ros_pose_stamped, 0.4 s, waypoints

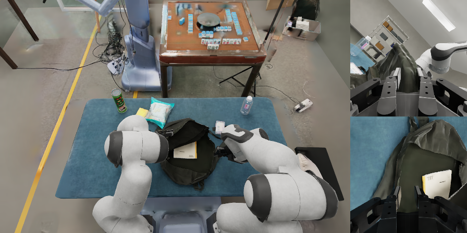R 355 -219 124, 8 47 -88, 10 88 47, 24. L 446 56 239, 5 -98 20, -71 10 70, 27. Camera -80 41 1226, 54 -1 -84, -3 -100 0
right_pose: {position: {x: 0.3555, y: -0.2191, z: 0.1238}, orientation: {x: 0.058, y: 0.968, z: 0.242, w: 0.027}}
right_gripper: {position: 0.0243}
left_pose: {position: {x: 0.4456, y: 0.0563, z: 0.2388}, orientation: {x: 0.594, y: -0.224, z: 0.310, w: 0.708}}
left_gripper: {position: 0.0271}

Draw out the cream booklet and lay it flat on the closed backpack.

right_pose: {position: {x: 0.3545, y: -0.2125, z: 0.1134}, orientation: {x: 0.075, y: 0.967, z: 0.241, w: 0.020}}
right_gripper: {position: 0.0242}
left_pose: {position: {x: 0.4490, y: 0.0578, z: 0.2473}, orientation: {x: 0.586, y: -0.215, z: 0.320, w: 0.713}}
left_gripper: {position: 0.0001}
